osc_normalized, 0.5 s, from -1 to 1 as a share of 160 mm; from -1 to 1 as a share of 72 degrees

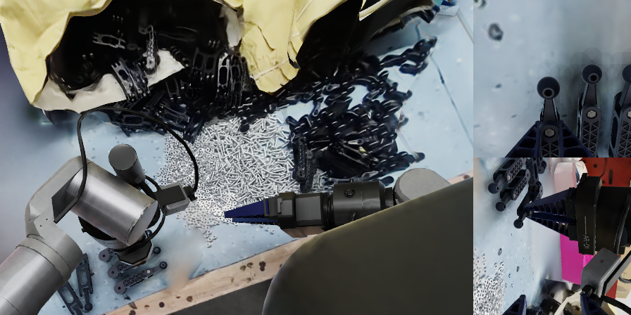R 299 -6 130, 28 91 -30, 9 29 95, 40. L 343 166 39, 0 0 -100, -99 -11 0, 14. Camera 126 56 998, 29 -11 -95, -36 -93 0

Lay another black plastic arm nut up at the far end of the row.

[0.000, 0.000, 0.000, 0.000, 0.000, 0.000, 0.22, -0.002, 0.002, -0.067, 0.000, 0.000, 0.000, 1.00]
